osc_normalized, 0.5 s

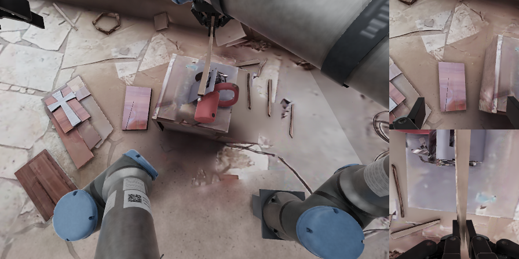R 576 -14 428, 3 0 -100, 8 100 0, 9. L 378 371 610, 49 -1 -87, 2 -100 3, 87. Camera 107 4 841, 29 4 -96, 6 -100 -3

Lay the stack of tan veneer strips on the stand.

[0.038, 0.160, 0.000, 0.000, 0.000, 0.000, 1.00, 0.000, 0.000, 0.000, 0.000, 0.000, 0.000, -0.99]
